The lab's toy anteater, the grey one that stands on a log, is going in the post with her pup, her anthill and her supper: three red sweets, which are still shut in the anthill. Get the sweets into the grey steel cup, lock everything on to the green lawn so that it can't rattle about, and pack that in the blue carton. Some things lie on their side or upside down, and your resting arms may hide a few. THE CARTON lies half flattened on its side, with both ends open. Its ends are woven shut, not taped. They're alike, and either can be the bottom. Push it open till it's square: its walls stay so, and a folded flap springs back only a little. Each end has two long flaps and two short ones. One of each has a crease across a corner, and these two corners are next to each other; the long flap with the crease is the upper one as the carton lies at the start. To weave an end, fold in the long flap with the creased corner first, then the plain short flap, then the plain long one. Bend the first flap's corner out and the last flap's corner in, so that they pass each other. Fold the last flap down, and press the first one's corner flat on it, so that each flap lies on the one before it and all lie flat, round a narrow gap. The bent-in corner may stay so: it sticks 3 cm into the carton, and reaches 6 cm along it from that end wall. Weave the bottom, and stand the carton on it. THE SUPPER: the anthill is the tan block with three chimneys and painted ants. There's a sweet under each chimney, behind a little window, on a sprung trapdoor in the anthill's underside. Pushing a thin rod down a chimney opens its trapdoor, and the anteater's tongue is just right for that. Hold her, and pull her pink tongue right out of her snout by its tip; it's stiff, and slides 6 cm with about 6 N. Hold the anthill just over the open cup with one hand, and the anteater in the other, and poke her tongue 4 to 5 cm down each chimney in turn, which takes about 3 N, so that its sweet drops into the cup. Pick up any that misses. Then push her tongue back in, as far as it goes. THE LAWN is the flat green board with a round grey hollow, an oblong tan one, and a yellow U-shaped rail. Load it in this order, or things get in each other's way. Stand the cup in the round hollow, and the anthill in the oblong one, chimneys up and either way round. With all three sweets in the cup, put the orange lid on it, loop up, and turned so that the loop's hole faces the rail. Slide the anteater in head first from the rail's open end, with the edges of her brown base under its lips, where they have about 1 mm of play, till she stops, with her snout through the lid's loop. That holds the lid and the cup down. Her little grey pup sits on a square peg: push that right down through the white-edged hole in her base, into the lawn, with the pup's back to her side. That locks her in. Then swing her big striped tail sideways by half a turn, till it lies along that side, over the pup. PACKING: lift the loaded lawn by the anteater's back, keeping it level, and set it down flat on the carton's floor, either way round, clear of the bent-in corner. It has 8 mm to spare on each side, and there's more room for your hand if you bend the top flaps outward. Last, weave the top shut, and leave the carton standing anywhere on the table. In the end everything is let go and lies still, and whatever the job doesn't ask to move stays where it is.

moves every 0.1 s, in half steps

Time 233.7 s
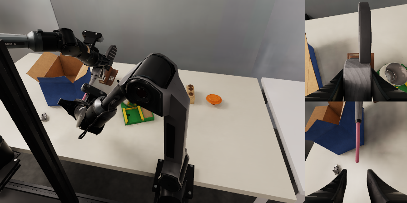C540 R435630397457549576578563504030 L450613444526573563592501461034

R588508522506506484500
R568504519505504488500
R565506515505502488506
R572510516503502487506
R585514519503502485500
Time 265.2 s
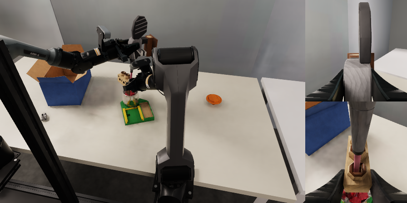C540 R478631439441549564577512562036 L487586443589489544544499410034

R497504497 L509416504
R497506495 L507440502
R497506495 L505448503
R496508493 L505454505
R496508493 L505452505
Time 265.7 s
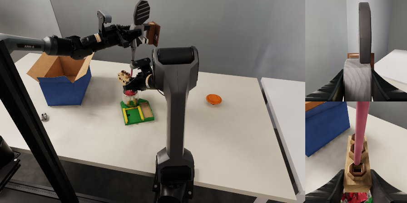C540 R478631439441548564577512562036 L489574443590490543543500410034

R496508493 L503452503
R496508493 L500458502
R496508493 L500466502
R496508493 L501472504
R498508492 L501474504
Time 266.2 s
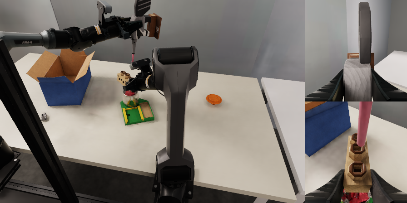C540 R478631439440548564577512563036 L490567444590490543543500410034

R499506496 L500474502
L499476502
L499476504
L499482504
L499486502
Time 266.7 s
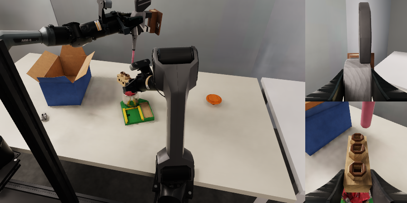C540 R478631438440548563576513563036 L490564444590490542543500409034

L497492503
L497494503
L497494503
L497494503
L497494503
L497494503
L497492503
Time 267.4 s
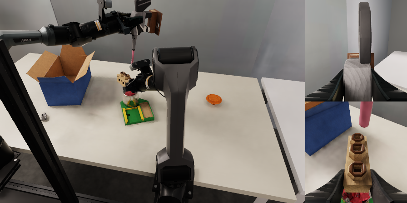C540 R478632438440548563576513563036 L490564444590490543543500410034

L497492503
L498492500
L498492500
L498492500
L497492503
R522490480496508499490 L480490519497488503490
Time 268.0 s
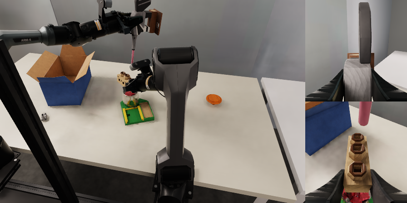C540 R478632438440549563577513563036 L490563444590491543544500410034

R542478461491516498490 L465488535491478506490
R552470453489520498490 L459490543490472509490
R555468448489524498490 L450492547488468511490
R556470441492528500490 L443496545489468513490
R552472442494528499490 L444498540489472513490
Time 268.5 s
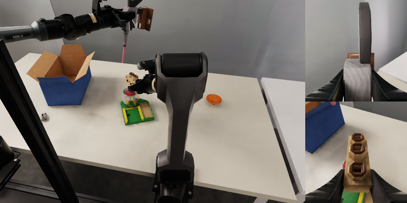C540 R487627428447552567584518552036 L482562451582499558558497419034

R549478439496530501490 L439500537487472513490
R548482433497532503490 L432502535485470516490
R541488441497530503490 L439502527487474513490
R539500441498532507490 L433504522485474516490
R538512437496534511490 L424506518481472517490
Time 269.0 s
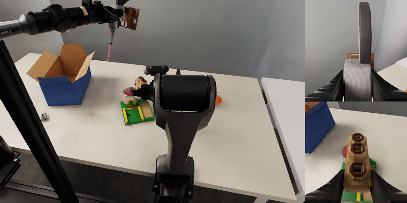C540 R495624413460552575592523533036 L468563457567514573574497433034

R533514447498528509490 L435506513485476516490
R518536481497520503490 L432510508483478516490
R506558509495512497490 L427514503481478517490
R502560518494508493490 L433512502483480516490
R499560523494502493490 L429514494479480517490
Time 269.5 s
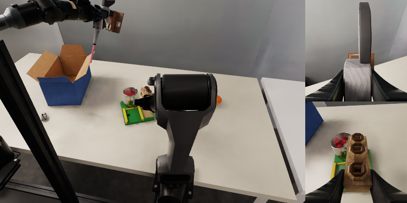C540 R498633410468555578594526520036 L454565458552531579584498446034

R492552527499498494490 L427514489479480517490
R490546527501496496490 L431514486481482517490
R490524519 L441514485483484514490
R492508510 L452512487486488511490
R493498506 L460510487488492509490
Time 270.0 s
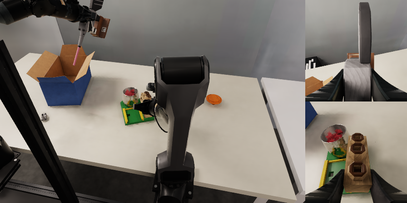C540 R497641414469556577595525520036 L442567455540545580589499455034

R493496504 L469506489490494509490
R493496504 L473506492492494508490
R493496504 L478506493493496506490
R493496504 L480504494495496505490
R493498504 L480504494495496505490
